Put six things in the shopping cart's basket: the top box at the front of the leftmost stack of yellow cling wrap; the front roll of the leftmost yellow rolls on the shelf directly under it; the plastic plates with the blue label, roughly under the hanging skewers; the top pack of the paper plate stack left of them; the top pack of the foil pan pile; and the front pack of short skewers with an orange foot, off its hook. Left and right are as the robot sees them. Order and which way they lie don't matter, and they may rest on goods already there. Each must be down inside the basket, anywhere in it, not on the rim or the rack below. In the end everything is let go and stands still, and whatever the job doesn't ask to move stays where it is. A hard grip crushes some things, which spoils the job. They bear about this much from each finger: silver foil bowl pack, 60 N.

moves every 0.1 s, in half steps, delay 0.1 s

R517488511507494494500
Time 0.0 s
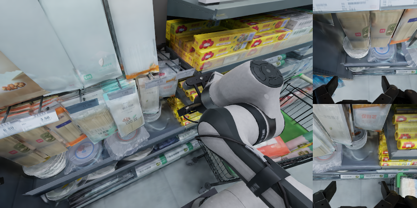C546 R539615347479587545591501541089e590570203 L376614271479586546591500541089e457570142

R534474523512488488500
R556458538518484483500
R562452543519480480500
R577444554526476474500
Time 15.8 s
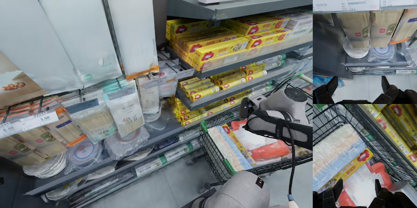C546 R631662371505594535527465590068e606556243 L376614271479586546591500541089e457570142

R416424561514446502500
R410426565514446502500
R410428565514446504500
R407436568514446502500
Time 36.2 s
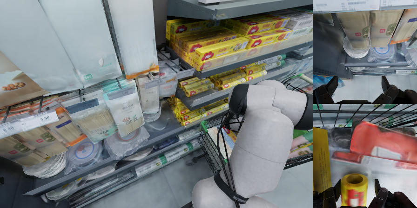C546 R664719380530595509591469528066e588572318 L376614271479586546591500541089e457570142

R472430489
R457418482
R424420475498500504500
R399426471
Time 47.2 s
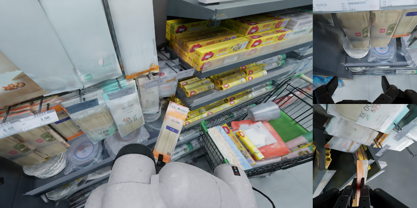C546 R516655316523442578463421452012e492582266 L376614271479586546591500541089e457570142

R624508562500528526490e523472544
R626508563497528529490e533462546
R624512560494528530490
R621512559492528529490
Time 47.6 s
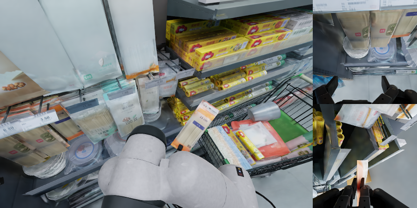C546 R541658329550451572470413461012e498577277 L376614271479586546591500541089e457570142

R625514565492528529490
R626518563491526533490
R623516559490526535490
R622518557487526536490
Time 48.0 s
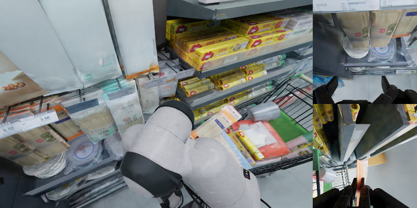C546 R566662342573470561485405471012e513565288 L376614271479586546591500541089e457570142

R623520558485526537490
R625522554485524537490
R626520550485522537490
R626524541483522536490
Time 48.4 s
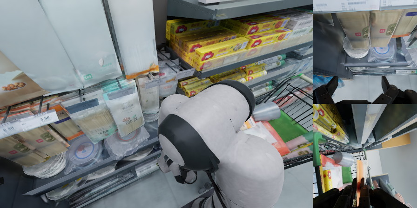C546 R592667353588497548506402482012e536553291 L376614271479586546591500541089e457570142

R628524536482522538490
R631522524484518539490
R630520515485516537490
R630520489485512535490
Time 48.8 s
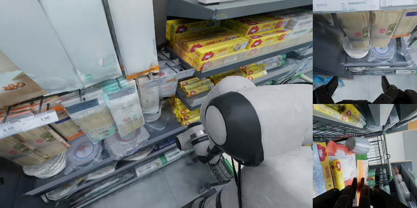C546 R620672358591527533531405491012e559546285 L376614271479586546591500541089e457570142

R626518478485508535490
R615522468489504532490
R607524471490504528490
R575540486493502517490
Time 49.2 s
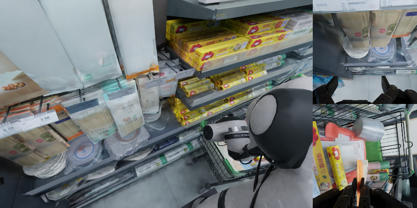C546 R645676352584549524551414497012e571544280 L376614271479586546591500541089e457570142

R552554495496500509490
R519566501500500504490
R504568500501500507490
R494566500501500513514
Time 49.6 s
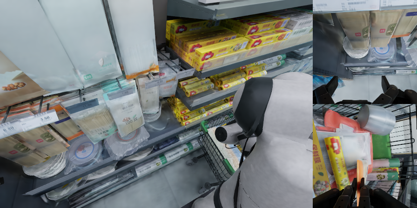C546 R652688351581554523555417499012e570549292 L376614271479586546591500541089e457570142

R490572498501500520507
R494572500502500520525
R498568506502500516517
R496560505501500513524
